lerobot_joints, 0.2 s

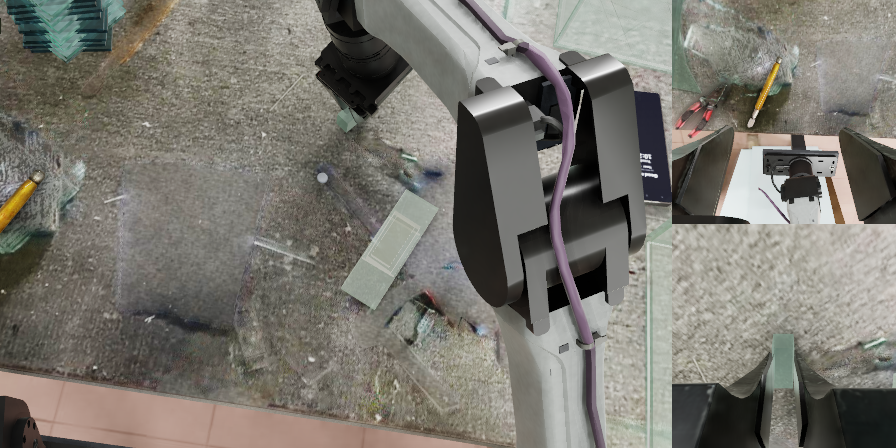R joints 29 133 109 -59 18 67, 417 -21 20, 26 -21 -94, -62 -78 1, 16. L joints 12 86 110 -88 4 10, 272 278 296, 43 1 -90, 1 -100 -1, 87. Camera 1 2 699, 38 -2 -93, 13 -99 8
{"right_j1.pos": 29.0, "right_j2.pos": 133.2, "right_j3.pos": 109.1, "right_j4.pos": -58.9, "right_j5.pos": 18.2, "right_j6.pos": 66.6, "right_grip.pos": 18, "left_j1.pos": 11.6, "left_j2.pos": 86.1, "left_j3.pos": 109.5, "left_j4.pos": -88.2, "left_j5.pos": 4.3, "left_j6.pos": 9.9, "left_grip.pos": 100}

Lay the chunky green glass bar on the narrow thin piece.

{"right_j1.pos": 29.1, "right_j2.pos": 132.5, "right_j3.pos": 108.9, "right_j4.pos": -58.9, "right_j5.pos": 18.3, "right_j6.pos": 66.4, "right_grip.pos": 5, "left_j1.pos": 11.6, "left_j2.pos": 86.1, "left_j3.pos": 109.5, "left_j4.pos": -88.2, "left_j5.pos": 4.3, "left_j6.pos": 9.9, "left_grip.pos": 100}
